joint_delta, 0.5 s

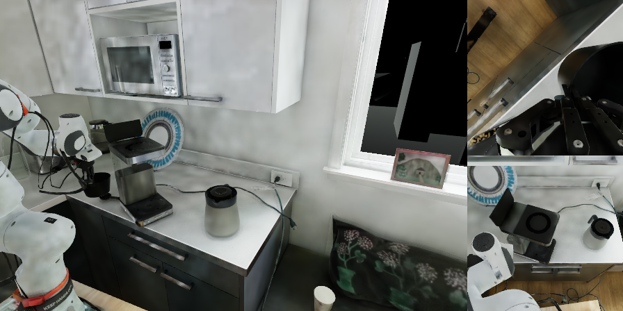R joints 12 -17 22 -146 13 142 72, 400 275 158, 15 15 -98, 73 65 21, 5. Camera -283 -719 693, 86 36 -37, 38 -93 -1

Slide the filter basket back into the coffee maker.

R535343423397545455364495
